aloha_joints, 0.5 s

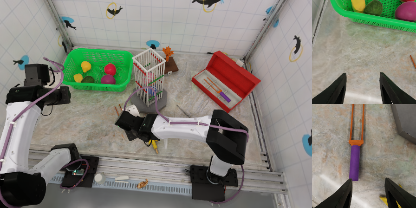R joints 74 99 63 -28 18 36, 167 61 81, 43 30 -85, 55 -84 -2, 40. L joints 11 53 54 -58 -1 0, 231 356 200, 55 12 -82, 21 -98 0, 40. Camera -156 -47 829, 52 2 -85, 8 -100 2
[0.195, 0.918, 0.943, -1.004, -0.010, 0.004, 0.42, 1.286, 1.728, 1.102, -0.492, 0.316, 0.633, 0.41]

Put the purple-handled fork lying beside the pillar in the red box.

[0.195, 0.919, 0.943, -1.004, -0.010, 0.004, 0.42, 1.329, 1.808, 1.188, -0.489, 0.422, 0.693, 0.42]
